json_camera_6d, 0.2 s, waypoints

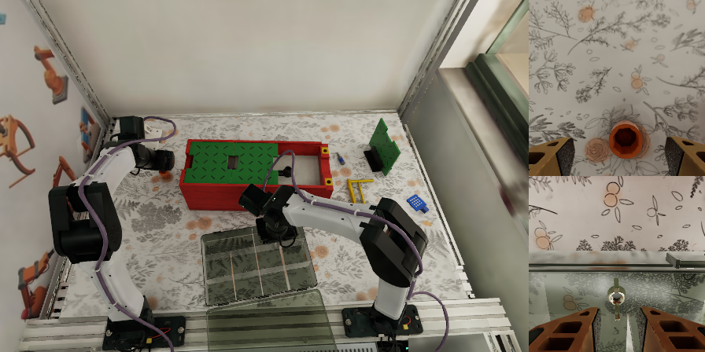R 30 173 880, -1 43 90, 98 -16 9, 25. L -340 -48 979, 2 4 100, 100 8 -2, 61. Camera 879, 1 -54 -84
{"right": {"position": [0.030, 0.173, 0.880], "rotation": [-0.181, -0.888, 0.424, 0.983, -0.157, 0.091], "gripper": 0.025}, "left": {"position": [-0.340, -0.048, 0.979], "rotation": [0.081, -0.996, 0.034, 0.997, 0.080, -0.019], "gripper": 0.061}}

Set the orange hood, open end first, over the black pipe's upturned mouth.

{"right": {"position": [0.030, 0.173, 0.880], "rotation": [-0.180, -0.888, 0.424, 0.984, -0.156, 0.090], "gripper": 0.025}, "left": {"position": [-0.339, -0.041, 0.983], "rotation": [0.090, -0.994, 0.065, 0.995, 0.087, -0.038], "gripper": 0.060}}
